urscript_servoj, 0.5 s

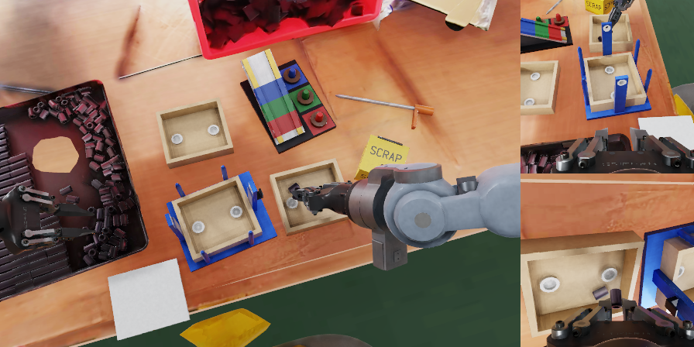R joints 25 40 -86 120 -49 -4 -40, 439 -58 56, 47 35 -81, -9 93 36, 13. L joints 120 23 -70 -83 -54 -8 70, 445 293 172, -2 -64 -77, -100 3 0, 26. Camera 210 80 837, 34 -9 -94, -27 -96 0
servoj([0.4340, 0.6977, -1.5076, 2.0993, -0.8606, -0.0668, -0.6949]) # right
rq_move(224) # right
servoj([2.0898, 0.3966, -1.2163, -1.4471, -0.9404, -0.1398, 1.2158]) # left
rq_move(190) # left

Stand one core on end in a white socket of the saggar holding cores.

servoj([0.4832, 0.7980, -1.6137, 2.1004, -1.2027, 0.1374, -0.7398]) # right
rq_move(255) # right
